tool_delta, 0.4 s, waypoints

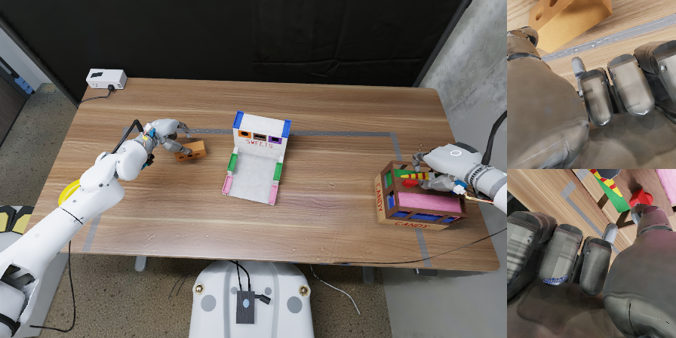R 455 656 325, 19 97 15, 7 14 -99, 23, tips -62 -148 229, -59 -178 229, -28 -145 132, -7 -147 129, 13 -153 122. L -218 767 495, 25 97 5, -22 1 98, 49, tips -71 139 220, -72 199 220, -33 152 123, -12 153 120, 8 159 113. Camera 848, 0 89 46, 100 0 0

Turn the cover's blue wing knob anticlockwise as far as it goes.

R558488480495517541503t500499500i500501500 L497502471499500500503t500500500i500500500
